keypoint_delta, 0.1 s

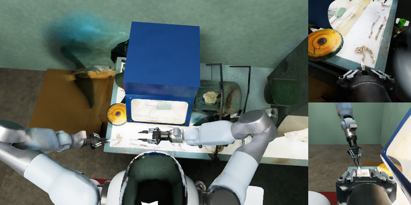R -60 1178 303, -95 31 8, 8 0 100, 34. L -255 1289 300, 62 76 19, 28 0 -96, 10. Camera 1299, 2 92 39, 100 -2 0

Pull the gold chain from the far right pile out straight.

R500500500499500495500500504 L502497501496502505500502493
